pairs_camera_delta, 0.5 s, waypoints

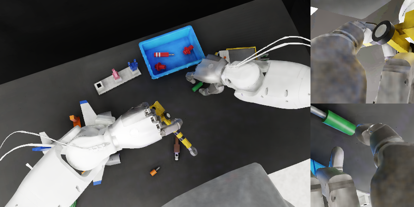R 143 -61 995, -11 28 95, 64 75 -15, 27, tips -43 -81 195, -38 -114 194, -19 -80 96, 0 -82 92, 20 -87 81. L 39 55 757, 59 -16 79, 64 -50 -58, 10, tips -39 91 191, -38 109 193, -17 78 100, 1 80 93, 21 83 84. Camera 998, 0 -20 -98

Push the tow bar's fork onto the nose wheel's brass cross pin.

R: position x=+0 y=+0 z=+0 grip=+2 thumb thumb_x=+0 thumb_y=-1 thumb_z=+0 index index_x=+0 index_y=+1 index_z=+0 little little_x=+0 little_y=+0 little_z=+0 | L: position x=-12 y=+9 z=-11 rotation rx=+3.3 ry=-0.3 rz=+3.9 grip=-10 thumb thumb_x=+0 thumb_y=+0 thumb_z=+0 index index_x=+0 index_y=+0 index_z=+0 middle middle_x=+0 middle_y=+0 middle_z=+0
